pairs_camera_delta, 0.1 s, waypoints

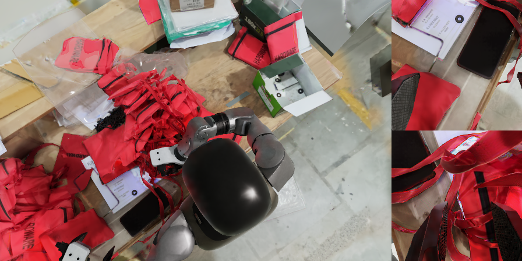R -98 122 807, -53 48 70, -28 -87 40, 33. L -263 302 673, 28 -38 88, 92 38 -12, 82. Camera 876, -2 -28 -96

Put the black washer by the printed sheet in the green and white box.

R: position x=-48 y=+39 z=-3 rotation rx=+4.2 ry=+0.1 rz=-0.1 grip=+1 | L: position x=+0 y=+1 z=+0 rotation rx=+0.0 ry=+0.2 rz=-0.2 grip=+1
